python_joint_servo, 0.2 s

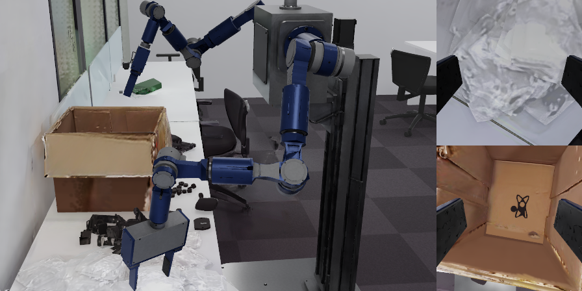R joints -38 68 68 -100 39 115 31, 585 -264 407, 39 11 -91, 3 -99 -10, 76. L joints -102 -54 104 -87 -49 80 50, 508 509 127, 15 -22 -96, -85 -53 -1, 86. Torso joints 646. Base. Camera 460 1603 867, -10 -93 -34, -99 11 0
right.servo_j([-0.657, 1.193, 1.188, -1.745, 0.681, 2.004, 0.536])
right.gripper.move(0.076)
left.servo_j([-1.774, -0.948, 1.812, -1.514, -0.848, 1.402, 0.867])
left.gripper.move(0.086)
torso.move(0.646)
base.move(0.000, 0.000, 0.000)

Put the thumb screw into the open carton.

right.servo_j([-0.665, 1.168, 1.169, -1.798, 0.727, 2.018, 0.582])
right.gripper.move(0.077)
